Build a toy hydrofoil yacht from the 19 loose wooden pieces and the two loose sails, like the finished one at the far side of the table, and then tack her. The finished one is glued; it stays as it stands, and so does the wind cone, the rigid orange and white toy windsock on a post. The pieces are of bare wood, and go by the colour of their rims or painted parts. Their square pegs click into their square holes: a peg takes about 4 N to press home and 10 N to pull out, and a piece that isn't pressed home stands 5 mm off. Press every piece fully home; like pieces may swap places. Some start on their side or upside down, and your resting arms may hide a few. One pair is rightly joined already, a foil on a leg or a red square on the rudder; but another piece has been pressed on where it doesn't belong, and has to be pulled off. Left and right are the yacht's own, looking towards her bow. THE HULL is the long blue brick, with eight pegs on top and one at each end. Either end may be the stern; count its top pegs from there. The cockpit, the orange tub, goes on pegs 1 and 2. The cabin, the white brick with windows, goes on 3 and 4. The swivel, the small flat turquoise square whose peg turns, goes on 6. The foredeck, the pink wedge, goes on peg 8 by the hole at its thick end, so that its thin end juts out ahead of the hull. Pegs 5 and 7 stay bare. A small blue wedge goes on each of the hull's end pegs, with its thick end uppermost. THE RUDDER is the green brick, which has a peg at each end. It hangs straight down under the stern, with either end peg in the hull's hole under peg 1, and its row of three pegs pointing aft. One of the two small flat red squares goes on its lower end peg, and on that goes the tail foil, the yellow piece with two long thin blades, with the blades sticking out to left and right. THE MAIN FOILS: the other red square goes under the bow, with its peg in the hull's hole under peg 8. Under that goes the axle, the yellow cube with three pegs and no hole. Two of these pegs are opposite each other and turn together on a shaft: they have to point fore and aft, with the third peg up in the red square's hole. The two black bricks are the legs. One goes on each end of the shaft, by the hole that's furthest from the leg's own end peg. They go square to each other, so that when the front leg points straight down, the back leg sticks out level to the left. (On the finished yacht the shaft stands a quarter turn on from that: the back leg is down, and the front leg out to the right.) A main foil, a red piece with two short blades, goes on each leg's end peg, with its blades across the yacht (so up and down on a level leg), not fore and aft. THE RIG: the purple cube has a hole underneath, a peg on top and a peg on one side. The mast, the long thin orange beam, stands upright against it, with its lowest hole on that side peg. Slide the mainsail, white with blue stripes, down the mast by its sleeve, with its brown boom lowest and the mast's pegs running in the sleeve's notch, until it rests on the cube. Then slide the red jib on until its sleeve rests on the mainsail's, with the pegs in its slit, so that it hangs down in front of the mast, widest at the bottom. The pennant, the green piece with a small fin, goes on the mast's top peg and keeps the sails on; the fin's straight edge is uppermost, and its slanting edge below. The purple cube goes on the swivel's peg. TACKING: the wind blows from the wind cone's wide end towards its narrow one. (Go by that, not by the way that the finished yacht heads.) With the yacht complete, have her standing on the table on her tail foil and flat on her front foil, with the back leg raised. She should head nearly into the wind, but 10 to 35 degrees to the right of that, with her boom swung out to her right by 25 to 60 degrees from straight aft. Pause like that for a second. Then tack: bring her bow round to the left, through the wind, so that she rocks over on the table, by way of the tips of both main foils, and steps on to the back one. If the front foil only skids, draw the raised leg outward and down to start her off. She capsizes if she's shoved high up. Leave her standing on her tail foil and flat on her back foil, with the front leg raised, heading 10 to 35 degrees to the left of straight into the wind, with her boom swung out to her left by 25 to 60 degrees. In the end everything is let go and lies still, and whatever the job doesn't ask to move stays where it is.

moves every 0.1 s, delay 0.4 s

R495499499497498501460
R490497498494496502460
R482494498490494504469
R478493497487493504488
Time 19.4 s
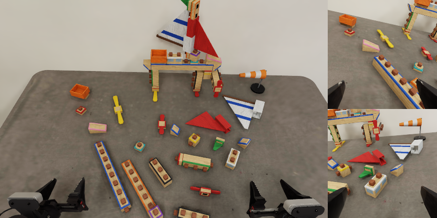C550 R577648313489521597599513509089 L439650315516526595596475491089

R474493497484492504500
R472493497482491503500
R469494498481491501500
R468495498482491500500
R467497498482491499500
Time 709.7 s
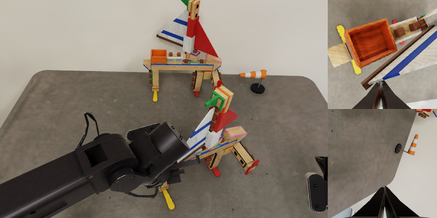C550 R598618316508562578478425562000 L507625312534587535593462505000

L491499528
L493499529
L495499530
L497500529
L499501528
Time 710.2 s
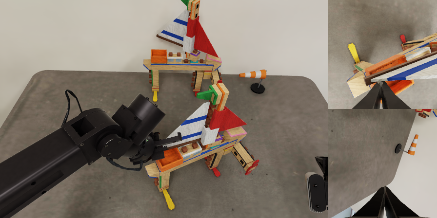C550 R598618316508562578478425562000 L501625325534588534593463505000

L502501525
L503500522
L503500515
L502501511
L502501505
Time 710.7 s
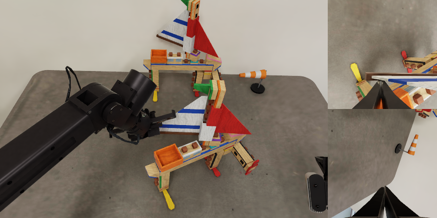C550 R598618316508562578478425562000 L499624340534587535593462504000

L502501501
L498496491
L495492484
L493484482
L492479485
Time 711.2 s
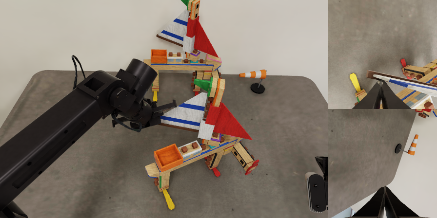C550 R598618316508562578478425562000 L500624345534587534593463504000

L492479488
L493480488
L496490492
L499497495
L501501498
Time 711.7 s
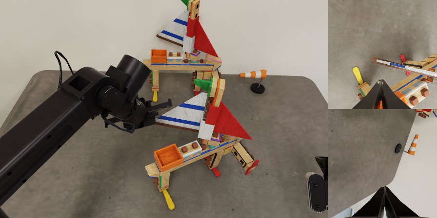C550 R598618316508562578478425562000 L496615339534587535593462503000

hold
L501501499
L501501498
hold
hold
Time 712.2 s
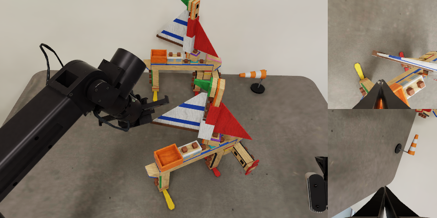C550 R598618316508562578478425562000 L495613338534587534593462503000

hold
hold
hold
hold
hold
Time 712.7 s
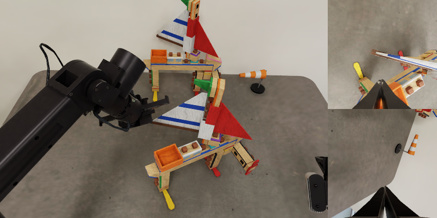C550 R598618316508562578478425562000 L495614338535588533592462503000

R500500500500500500540 L491496501501498501500
R500499500500501500540 L482492503501495500500
R500499500500501500540 L470495504500492501500
R500499500500500500529 L464501505500490501500
R500499500500500500516 L468505504500491501500
R500500500500500500506 L469505504501491500540
L467505503501490500540
L463506502501489500540
L477503502501493500529
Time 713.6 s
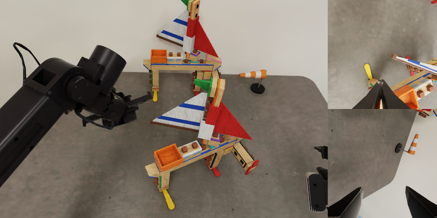C550 R598617316508562578478425562056 L482613339530588536592463514000

L477505501501493500516
L472508499501492500506
L464510497501489500500
L478505500501493499500
L479506498501493499500
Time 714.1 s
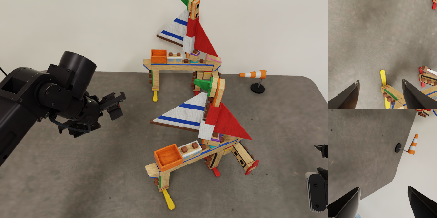C550 R598617316508562578478425562057 L468616339525588540589463525058

L474510495501492500500
L466512492501489500500
L479506496502493500500
L480507495502493500500
L475511492502491500500
